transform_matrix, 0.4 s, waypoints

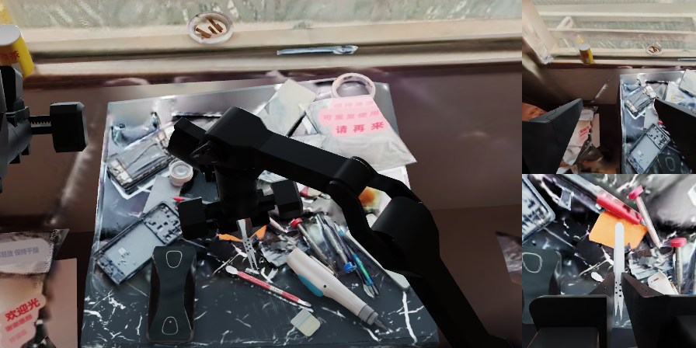R 282 22 64, -3 -5 -100, 15 -99 4, 5. L 352 314 291, 78 1 -62, 1 -100 -2, 86. Camera -266 35 1000, 58 -4 -82, -8 -100 0
right matrix: 0.988 0.151 -0.030 0.282 0.150 -0.988 -0.046 0.022 -0.036 0.041 -0.999 0.064; gripper: 0.005
left matrix: 0.622 0.006 0.783 0.352 -0.009 -1.000 0.015 0.314 0.783 -0.016 -0.622 0.291; gripper: 0.086

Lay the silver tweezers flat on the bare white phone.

right matrix: 0.895 0.445 -0.035 0.296 0.444 -0.895 -0.044 -0.141 -0.050 0.024 -0.998 0.063; gripper: 0.000
